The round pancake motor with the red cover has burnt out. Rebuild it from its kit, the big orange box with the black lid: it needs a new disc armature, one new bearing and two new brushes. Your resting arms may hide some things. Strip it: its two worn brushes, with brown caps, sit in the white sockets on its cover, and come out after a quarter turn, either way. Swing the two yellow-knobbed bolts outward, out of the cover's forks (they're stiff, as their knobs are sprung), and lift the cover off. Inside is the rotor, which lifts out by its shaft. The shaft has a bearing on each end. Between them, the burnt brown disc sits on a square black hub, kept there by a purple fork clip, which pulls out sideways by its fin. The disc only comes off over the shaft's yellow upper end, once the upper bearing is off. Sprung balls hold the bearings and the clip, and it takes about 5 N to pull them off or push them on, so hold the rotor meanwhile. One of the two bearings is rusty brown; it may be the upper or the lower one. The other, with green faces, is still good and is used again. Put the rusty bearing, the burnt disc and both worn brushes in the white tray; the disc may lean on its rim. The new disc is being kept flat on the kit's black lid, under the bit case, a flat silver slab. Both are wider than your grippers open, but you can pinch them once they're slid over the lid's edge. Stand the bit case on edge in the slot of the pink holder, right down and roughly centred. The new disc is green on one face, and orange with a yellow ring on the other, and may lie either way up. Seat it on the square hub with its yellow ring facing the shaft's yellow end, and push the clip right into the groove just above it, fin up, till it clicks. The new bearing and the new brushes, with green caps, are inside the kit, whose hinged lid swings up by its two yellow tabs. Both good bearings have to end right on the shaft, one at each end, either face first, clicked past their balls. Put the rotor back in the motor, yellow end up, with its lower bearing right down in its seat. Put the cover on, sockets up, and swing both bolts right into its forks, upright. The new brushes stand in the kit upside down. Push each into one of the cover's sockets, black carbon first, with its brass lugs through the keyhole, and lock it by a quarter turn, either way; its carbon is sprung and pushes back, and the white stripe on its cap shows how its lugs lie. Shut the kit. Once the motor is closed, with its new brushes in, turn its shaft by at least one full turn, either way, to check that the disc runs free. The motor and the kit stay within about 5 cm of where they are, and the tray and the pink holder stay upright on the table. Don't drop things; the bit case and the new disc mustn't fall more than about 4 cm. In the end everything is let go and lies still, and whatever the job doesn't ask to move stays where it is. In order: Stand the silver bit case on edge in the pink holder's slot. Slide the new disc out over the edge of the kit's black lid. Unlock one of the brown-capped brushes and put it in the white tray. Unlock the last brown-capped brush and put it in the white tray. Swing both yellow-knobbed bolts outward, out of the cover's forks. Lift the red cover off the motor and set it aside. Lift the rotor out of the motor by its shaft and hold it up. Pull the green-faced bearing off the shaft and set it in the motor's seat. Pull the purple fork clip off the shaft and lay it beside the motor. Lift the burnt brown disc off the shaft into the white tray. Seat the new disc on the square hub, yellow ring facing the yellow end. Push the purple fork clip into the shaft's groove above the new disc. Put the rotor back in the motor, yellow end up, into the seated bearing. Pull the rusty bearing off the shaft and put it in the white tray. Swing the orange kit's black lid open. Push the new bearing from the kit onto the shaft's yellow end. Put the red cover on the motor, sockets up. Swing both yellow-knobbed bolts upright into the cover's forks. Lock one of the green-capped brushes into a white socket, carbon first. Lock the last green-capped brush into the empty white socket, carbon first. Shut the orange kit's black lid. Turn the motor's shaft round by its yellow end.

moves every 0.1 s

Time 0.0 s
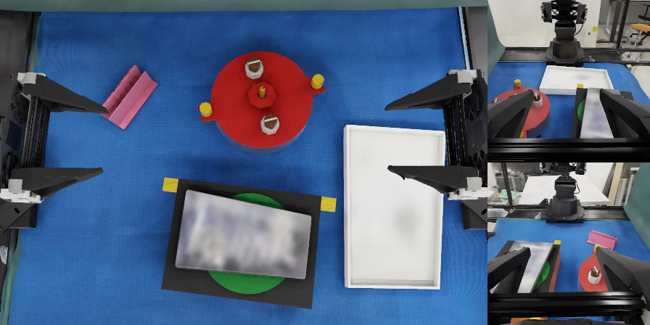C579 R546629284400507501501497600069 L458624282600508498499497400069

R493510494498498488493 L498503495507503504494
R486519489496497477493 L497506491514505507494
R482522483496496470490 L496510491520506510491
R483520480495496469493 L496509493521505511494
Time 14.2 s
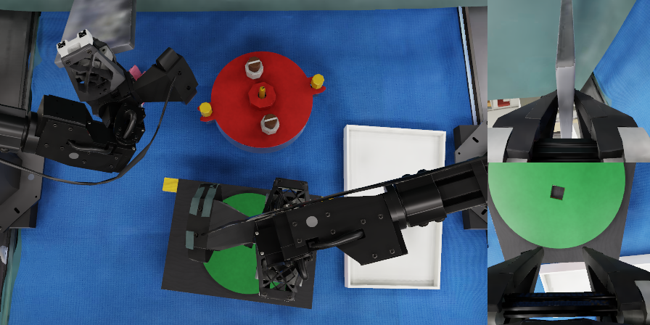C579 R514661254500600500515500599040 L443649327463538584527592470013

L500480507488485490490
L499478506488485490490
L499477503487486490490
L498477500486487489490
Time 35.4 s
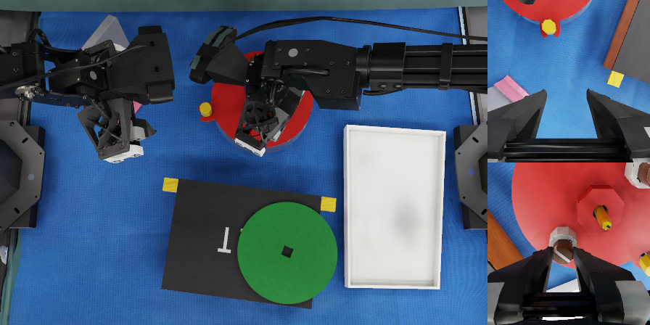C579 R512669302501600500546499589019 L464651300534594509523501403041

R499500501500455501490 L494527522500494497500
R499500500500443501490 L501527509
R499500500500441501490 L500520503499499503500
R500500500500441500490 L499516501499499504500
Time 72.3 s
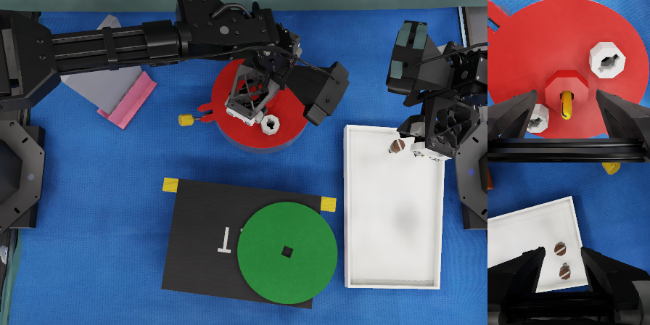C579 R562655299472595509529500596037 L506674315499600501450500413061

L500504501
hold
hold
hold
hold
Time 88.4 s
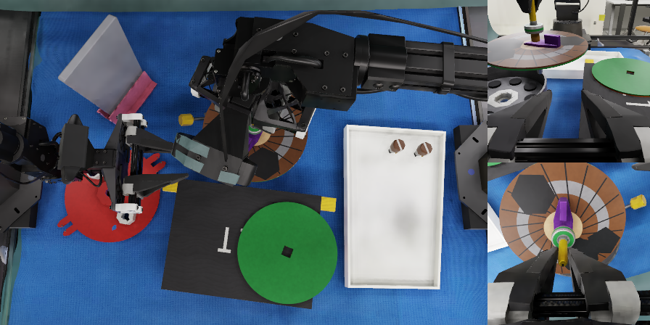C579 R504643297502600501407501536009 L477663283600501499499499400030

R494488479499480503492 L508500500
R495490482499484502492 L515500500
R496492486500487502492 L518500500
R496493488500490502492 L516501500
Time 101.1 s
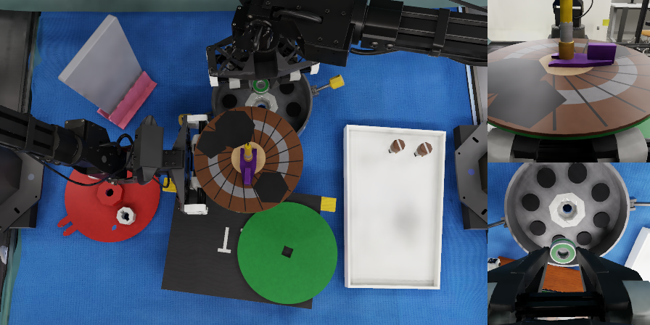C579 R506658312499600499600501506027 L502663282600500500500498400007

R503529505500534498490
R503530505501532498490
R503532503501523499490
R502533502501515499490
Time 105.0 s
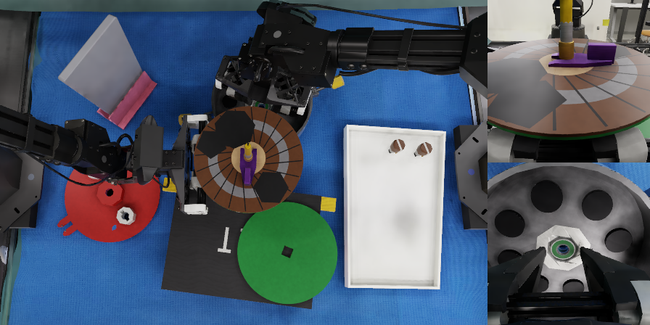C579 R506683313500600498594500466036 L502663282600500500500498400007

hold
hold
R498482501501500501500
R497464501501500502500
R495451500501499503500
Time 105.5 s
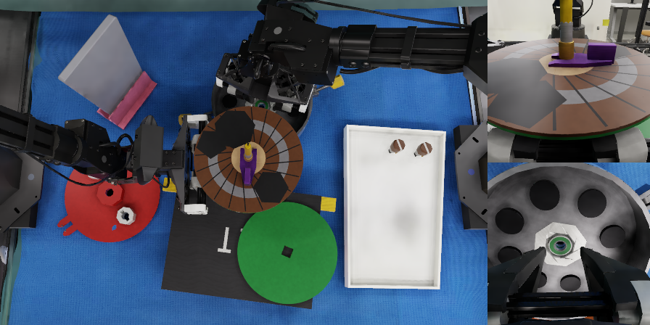C579 R507679313501600498594498467036 L502663282600500500500498400007

R494445499501499504500
R495440495502497503500
R495435490503495502500
R495431479504493502494
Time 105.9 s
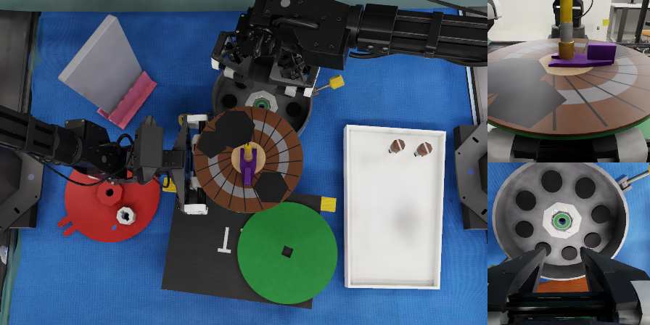C579 R507661313502600500595498469035 L502663282600500500500498400007

R493431467505491502494
R490435456503489502493
R488439451502490503500
R487446447500490504500
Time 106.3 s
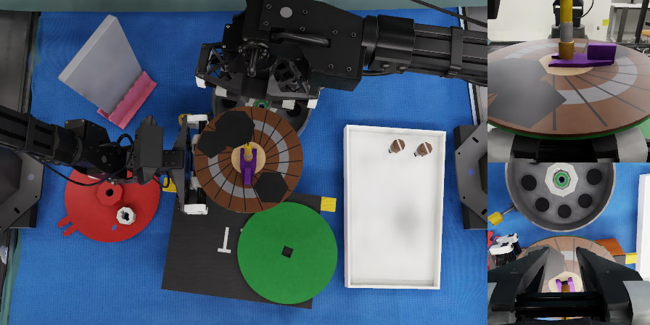C579 R504641299501600504598499480027 L502663282600500500500498400007

R488451445499490504500
R491467447497491502500
R493483452496492500500
R495492459496493499500
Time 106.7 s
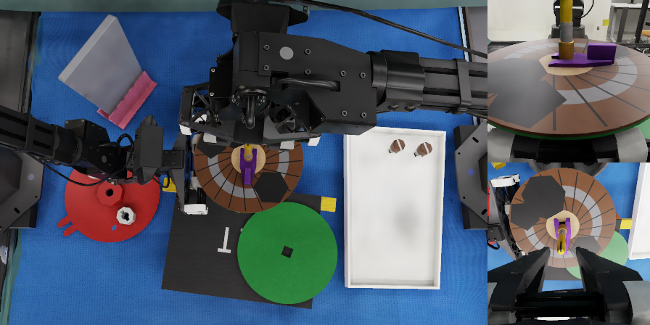C579 R502631282500600501600500491027 L502663282600500500500498400007

R495494470497495500500
R497503480498497500500
R499509487
R500513489
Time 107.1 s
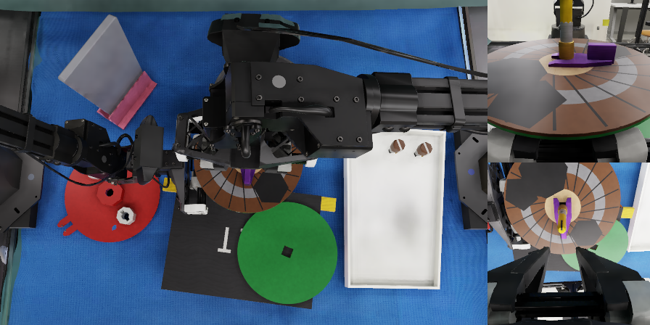C579 R501633276501600499600499495027 L502663282600500500500498400007

R501512490499499500500
R501506491
R501504493
R500503494
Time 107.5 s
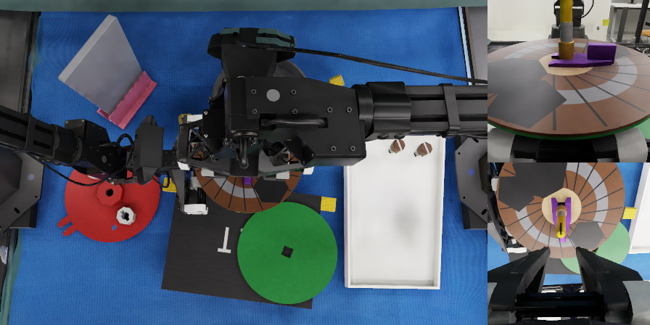C579 R501637275502600499600498495027 L502663282600500500500498400007

R500504495
R500504495
R500504495
R500501495
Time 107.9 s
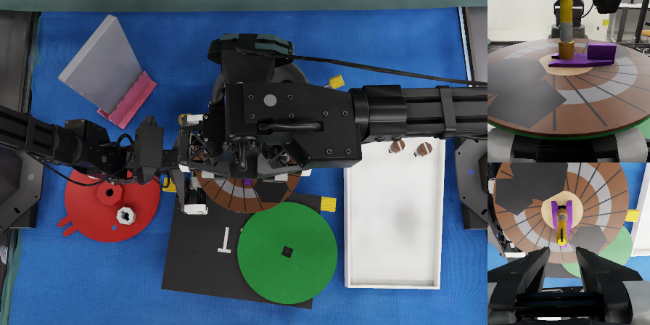C579 R501640275502600499600498495027 L502663282600500500500498400007

R500498495
R501496495
R501496495
R501496495
R500497495
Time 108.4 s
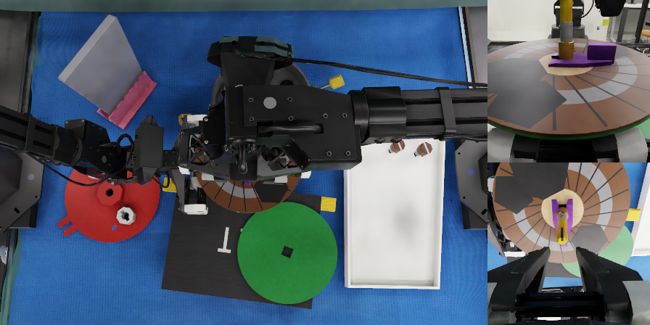C579 R501640274502600498600498496027 L502663282600500500500498400007

R500495497
R501497498
R500497500
hold
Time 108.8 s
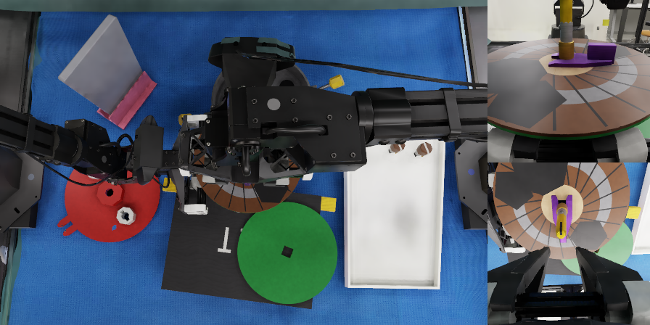C579 R501639274501600498600499496027 L502663282600500500500498400007

hold
hold
R500506500
R500513500
R500512500
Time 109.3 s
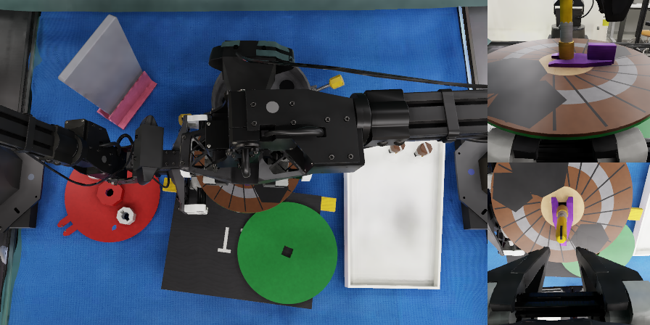C579 R501642274501600498600499496027 L502663282600500500500498400007

R500511500
R501511500
R501512500
R500507500
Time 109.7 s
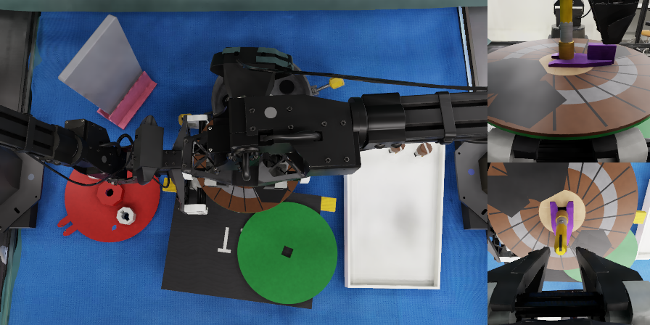C579 R501645274501600498600499496027 L502663282600500500500498400007

R500507500
R500508499
R501509500
R501510500
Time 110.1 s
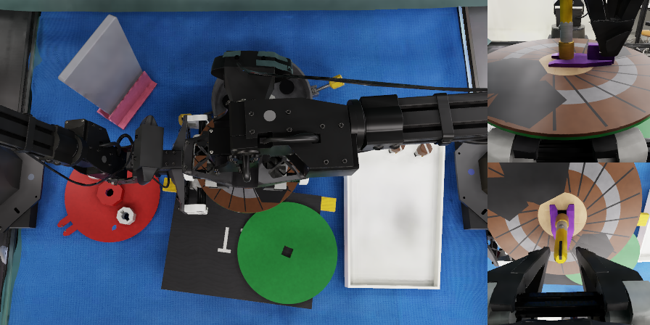C579 R501648274501600498600499496027 L502663282600500500500498400007

R500508500
R500504499
R501503500
R501503500
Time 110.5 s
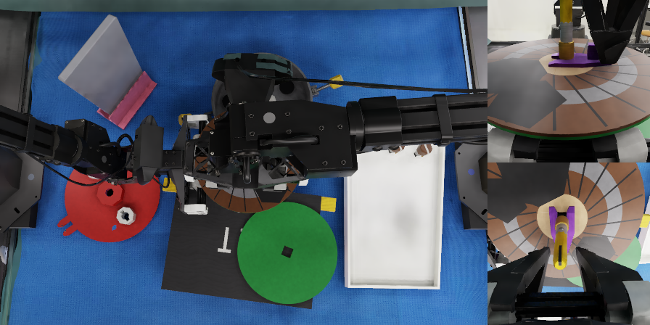C579 R501649274500600498600500496027 L502663282600500500500498400007

hold
hold
hold
hold
R500500499501500500473
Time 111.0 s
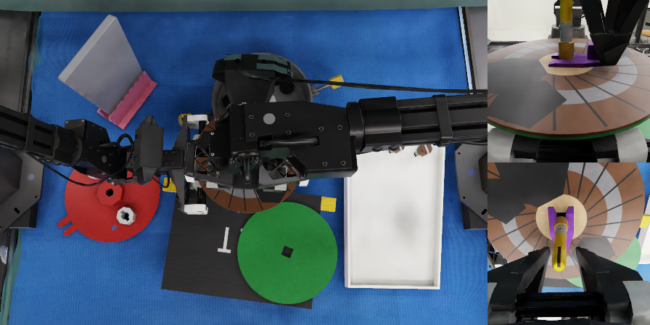C579 R501649274501600498600499496021 L502663282600500500500498400007

R500500500501500500473
R500500500500500500486
R500500501500500500493
R500500500500500500493
R500500501500500500493
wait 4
R500500495
R500500490
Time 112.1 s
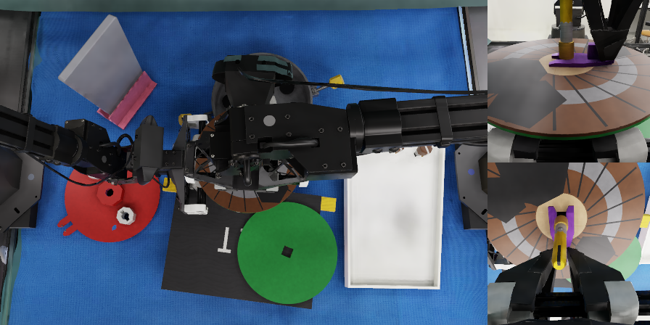C579 R501649273501600498600499495007 L502663282600500500500498400007

R500500486
R499500482
R499500484 L499501502
R499499483 L499501504
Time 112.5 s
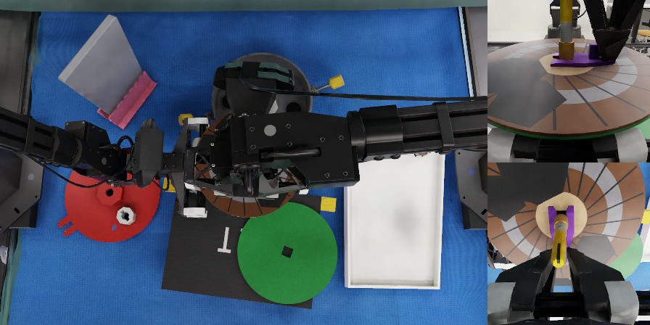C579 R501649272500600499600500494007 L502663281600500499498498400007

R499499481 L499501505
R499500479 L499501504
R499500476 L500502505
R499501475499497499493 L500502505
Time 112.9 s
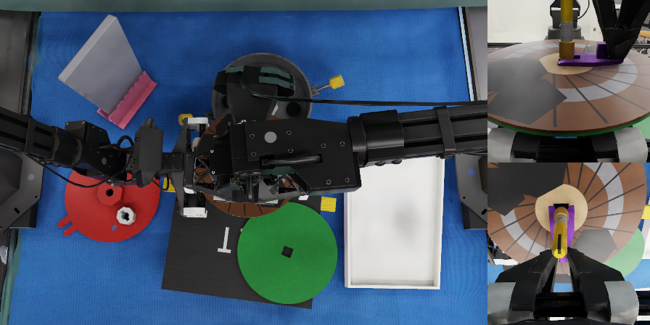C579 R501649268500600499600500494007 L502663282600499499499498400007

R499501476 L499502505
R497502485 L499502498
R497503495 L500501492
R496503499 L500501492
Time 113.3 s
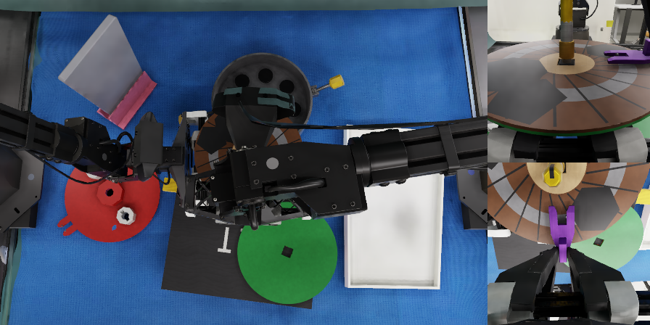C579 R501648263500600499600500497007 L502663284600499502502498400007

R496503500 L499501493
R496503500 L499500496
R497503500
R496503500
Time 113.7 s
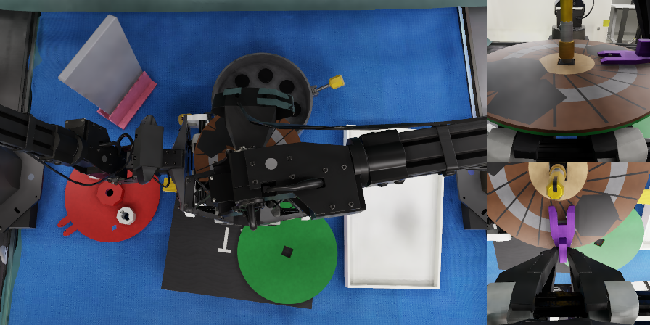C579 R501648263501600499600499496007 L502663283600499500500498400007

R497502500
hold
hold
hold
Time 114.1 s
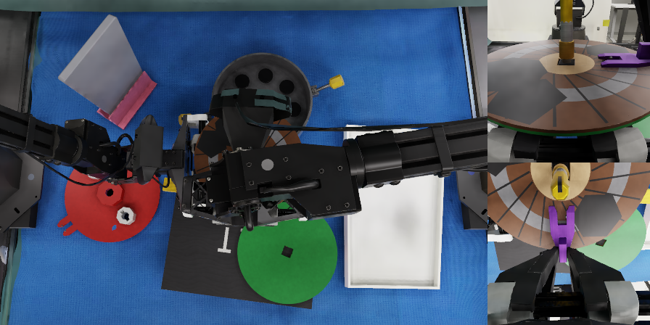C579 R500649263501600498600499496007 L502663283600500500500498400007

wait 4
R503486500
R506474499500501501493
R526474503501506500493
R544478506501511500493
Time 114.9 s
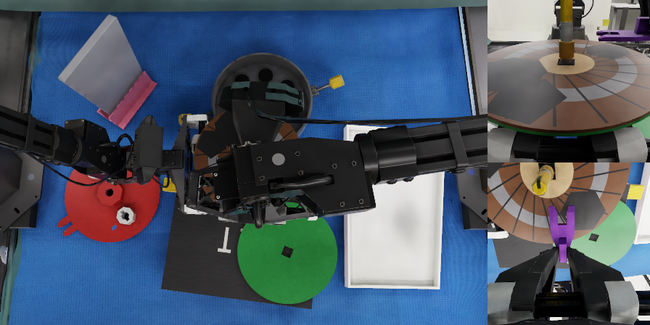C579 R505643264502600499600498491007 L502663283600500500500498400007

R549486525501512500493
R545495544502511500493
R535503562502512500493
R529507571502512500493
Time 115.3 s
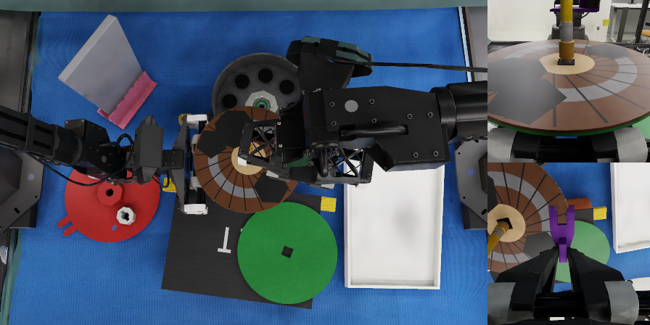C579 R519641278502600500597498477007 L502663283600500500500498400007

R524514570502510500493
R523518568502509500493
R520527564501508499493
R518535563501509498493
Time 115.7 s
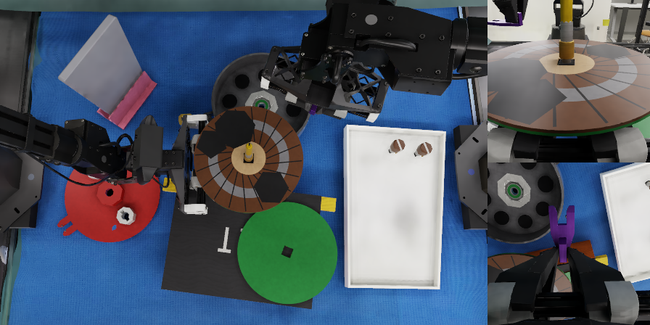C579 R525648302501600501594499465007 L502663283600500500500498400007

R516544558501509498493
R514550554501509498493
R516554550500508498493
R518555548500508499493
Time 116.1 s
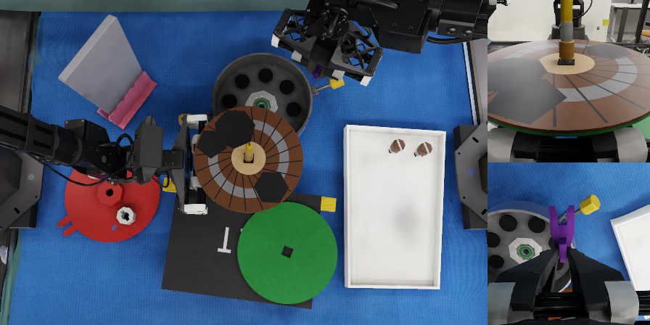C579 R529663321501600502589500454007 L502663283600500500500498400007

R523554546500507499493
R528552545499506499493
R526549534499505499493
R522547523499504499493
